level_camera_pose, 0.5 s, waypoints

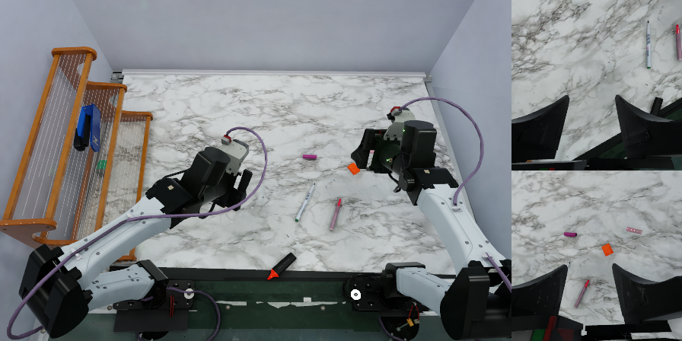R 291 793 490, -24 59 77, 97 23 12, 74. L -67 809 403, 40 69 61, 86 -5 -51, 74. Camera 951, 0 87 49, 100 0 0
R573698372476559577597523512074 L483702351540569561586495449074

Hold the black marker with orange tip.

R575715381472570566594507533063 L507716325525592530575501434064
